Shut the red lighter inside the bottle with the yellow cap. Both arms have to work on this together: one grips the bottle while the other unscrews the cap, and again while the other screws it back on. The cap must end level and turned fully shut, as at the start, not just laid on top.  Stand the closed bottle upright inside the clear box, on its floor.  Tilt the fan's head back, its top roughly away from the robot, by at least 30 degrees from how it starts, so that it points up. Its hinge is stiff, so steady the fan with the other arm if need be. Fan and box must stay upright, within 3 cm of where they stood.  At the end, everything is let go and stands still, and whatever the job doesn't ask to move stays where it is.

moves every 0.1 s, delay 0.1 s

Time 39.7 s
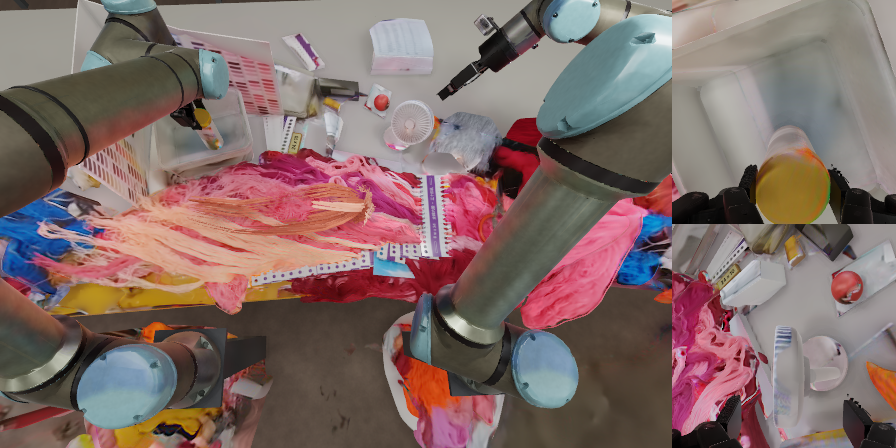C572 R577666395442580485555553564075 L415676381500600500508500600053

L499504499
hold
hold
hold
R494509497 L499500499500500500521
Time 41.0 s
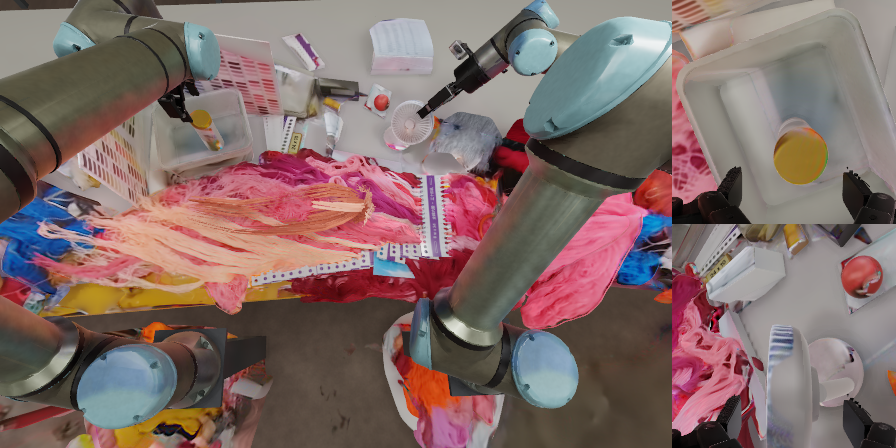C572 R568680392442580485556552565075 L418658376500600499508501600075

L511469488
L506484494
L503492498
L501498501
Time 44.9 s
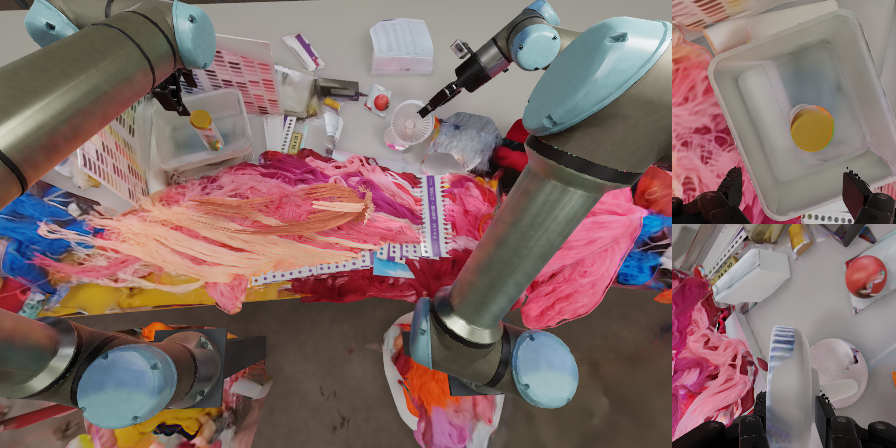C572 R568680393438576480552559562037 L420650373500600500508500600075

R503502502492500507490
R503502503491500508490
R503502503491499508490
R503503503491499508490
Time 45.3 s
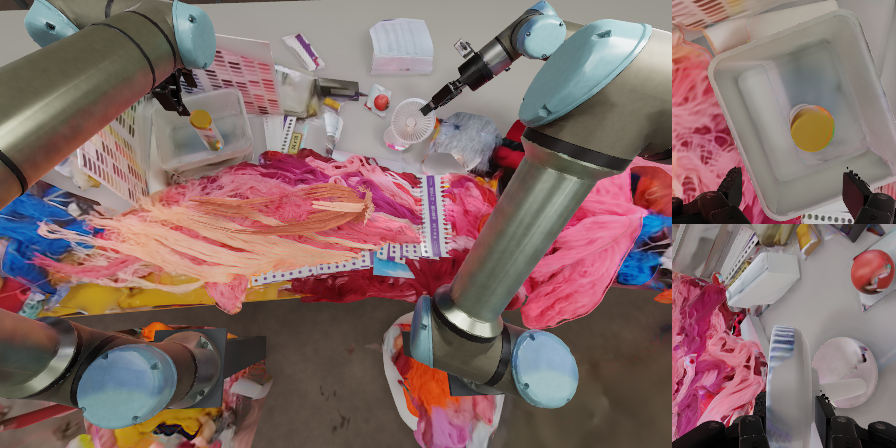C572 R569680394431567472546570555037 L420650373500600500508500600075

R503503503491500508490
R503503503490500508490
R503503503490500508490
R503504503490499508490
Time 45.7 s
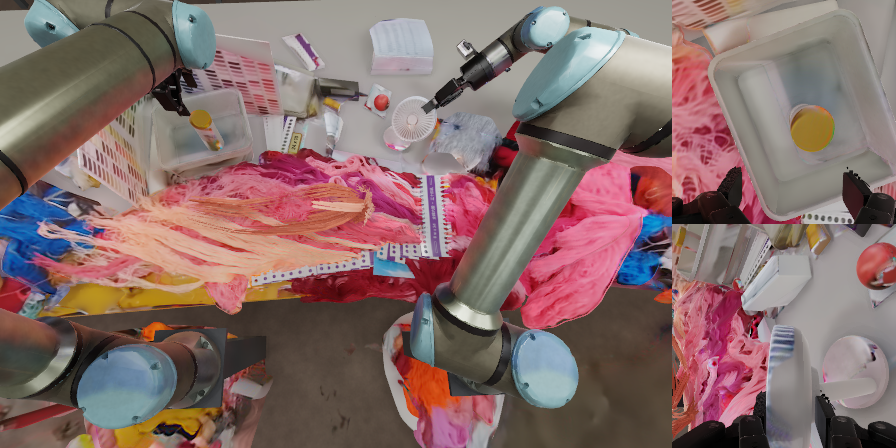C572 R570680395425556465539580546037 L420650373500600500508500600075

R503504503491500508490
R503504503491500508490
R503504503491500508490
R503504503491500508490
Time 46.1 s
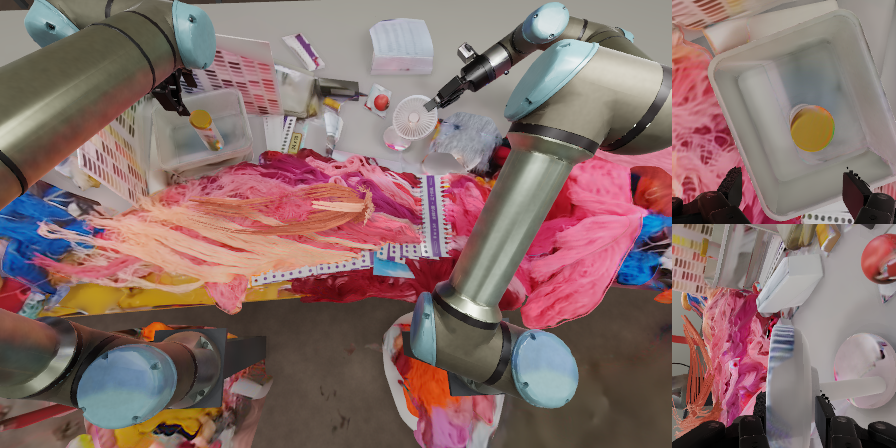C572 R571681397420544459530588536037 L420650373500600500508500600075

R503504503491500507490
R502504503493500506490
R502504502494500505490
R501503501497500504490
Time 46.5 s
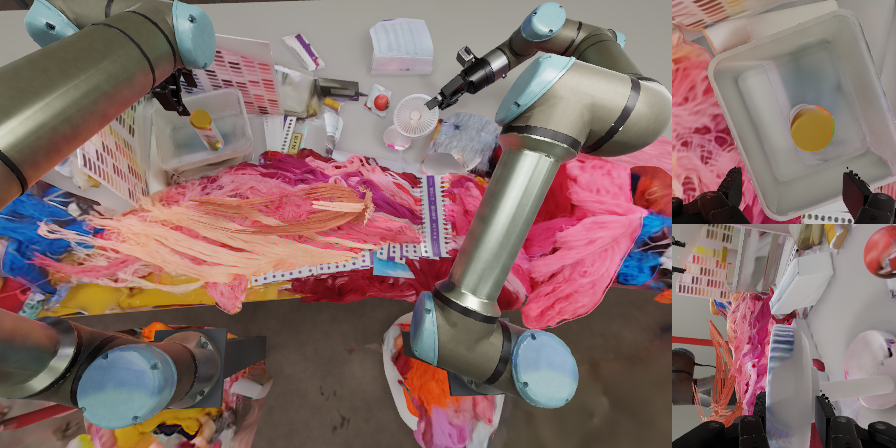C572 R572682398417533455523594527037 L420650373500600500508500600075

hold
hold
hold
hold
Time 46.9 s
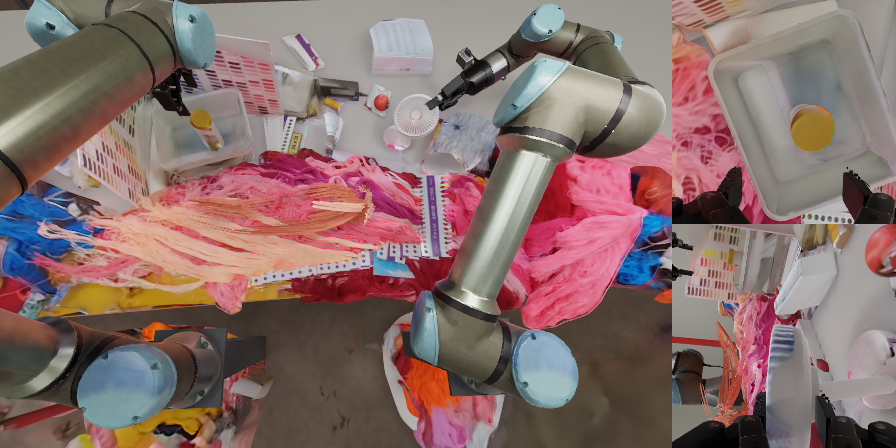C572 R572682398416531455521594525037 L420650373500600500508500600075

hold
R500501500500499500516
R500500500500499500516
R507497504500500500516
R515494508499500500509
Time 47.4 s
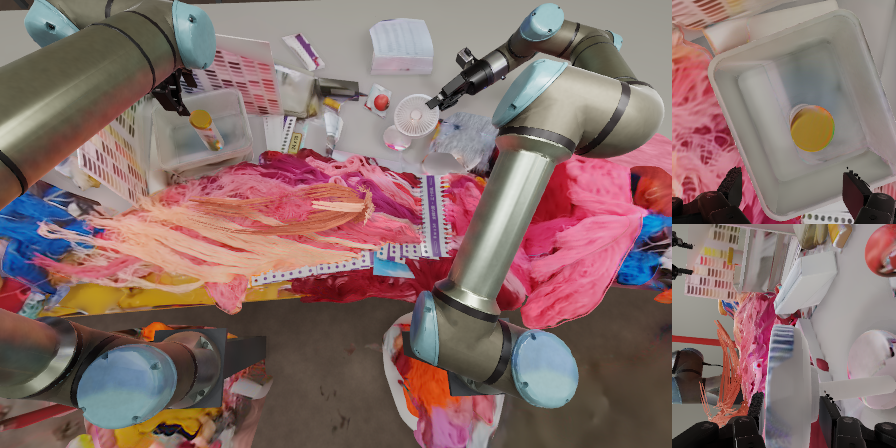C572 R572682398417531454521594525053 L420650373500600500508500600075

R521487511
R522482509
R511469502
R502460495
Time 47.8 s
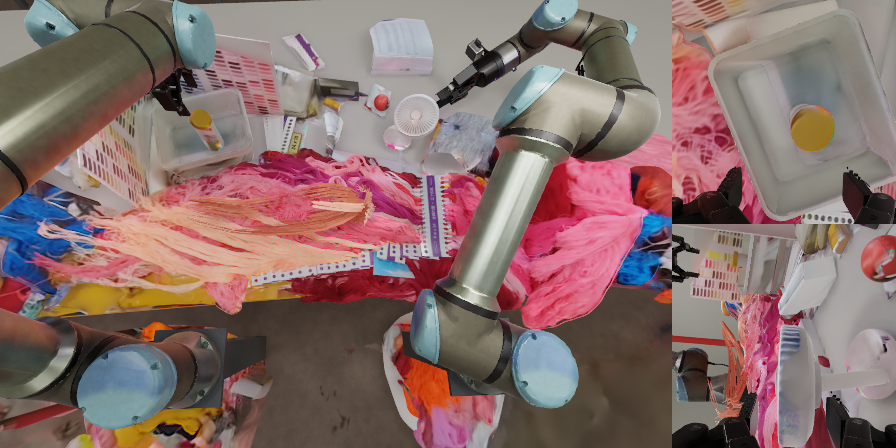C572 R579676401417531454521595525053 L420650373500600500508500600075

R496460492
R496467494
R498483497
R499492498
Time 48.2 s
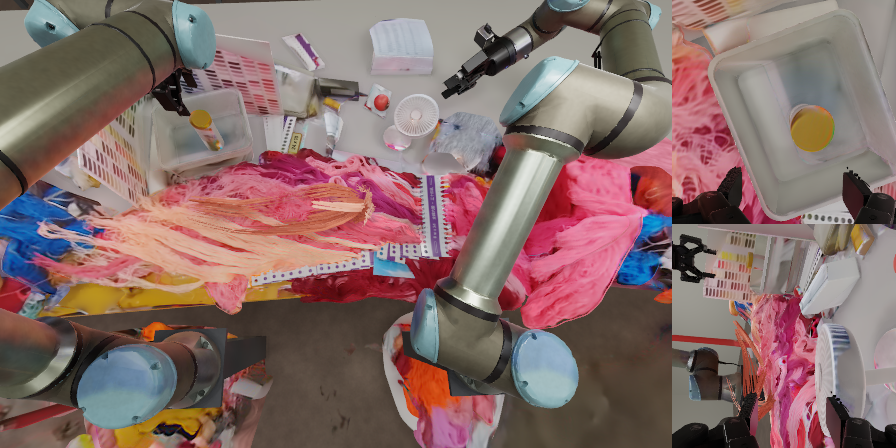C572 R578664399417531454521595525053 L420650373500600500508500600075

R500498500
R500498500
R500497500
R500498500
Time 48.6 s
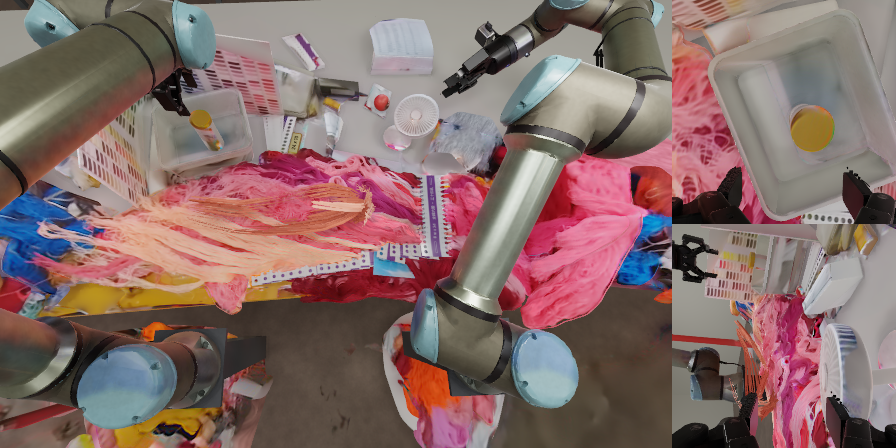C572 R578664399417531454521595524053 L420650373500600500508500600075

hold
hold
hold
hold
hold
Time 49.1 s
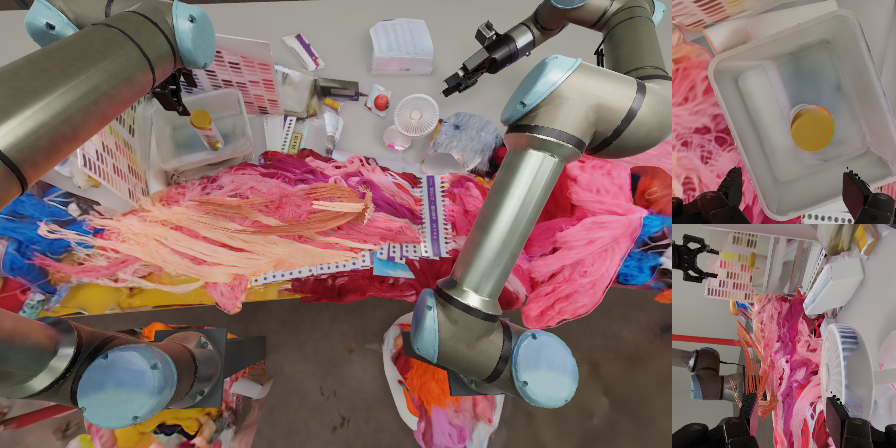C572 R578663399417531454521595525053 L420650373500600500508500600075

hold
hold
hold
hold
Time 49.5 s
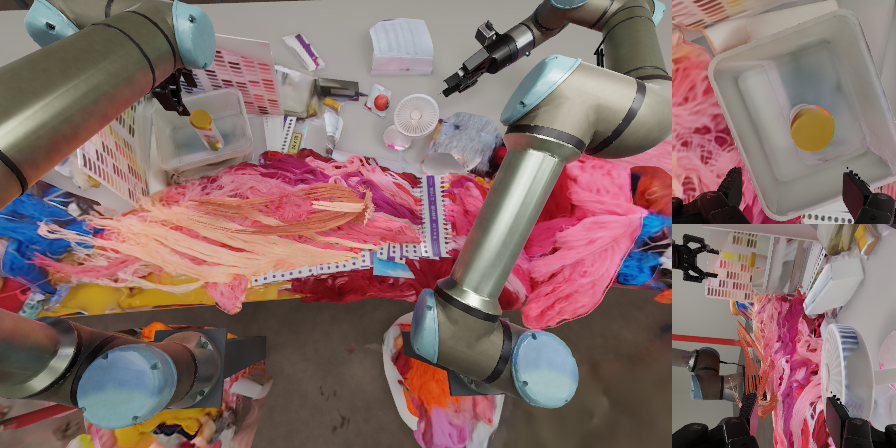C572 R578663399417531454521595525053 L420650373500600500508500600075

hold
hold
hold
hold
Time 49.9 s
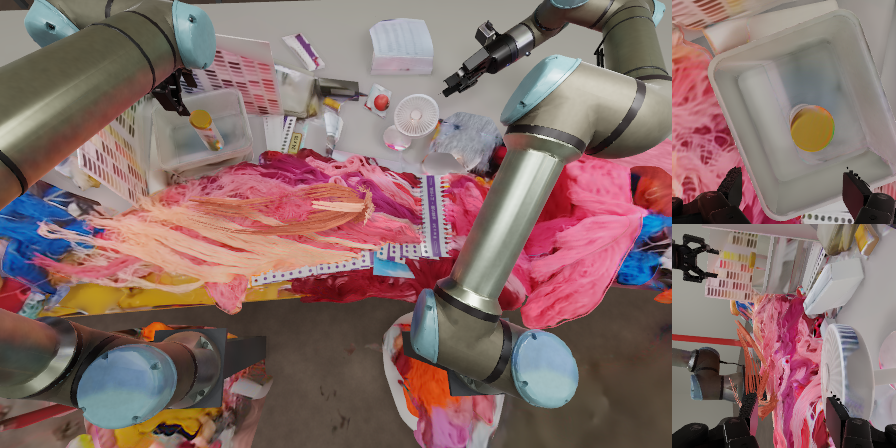C572 R578663399417531454521595525053 L420650373500600500508500600075

hold
hold
hold
hold
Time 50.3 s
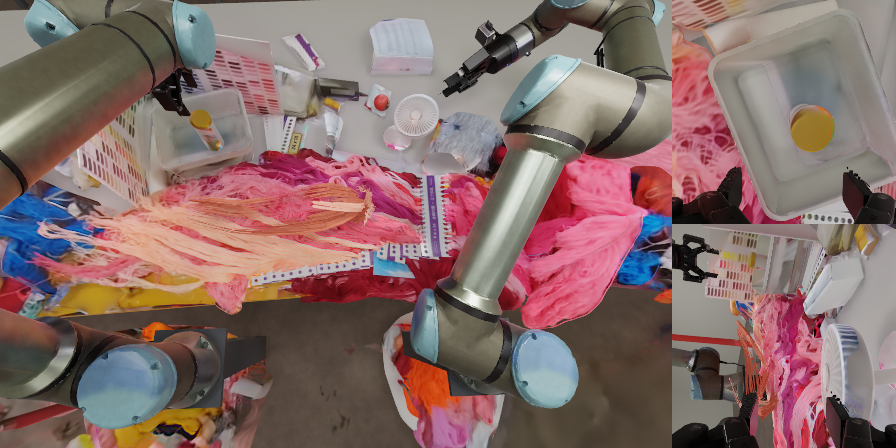C572 R578663399417531454521595525053 L420650373500600500508500600075

done
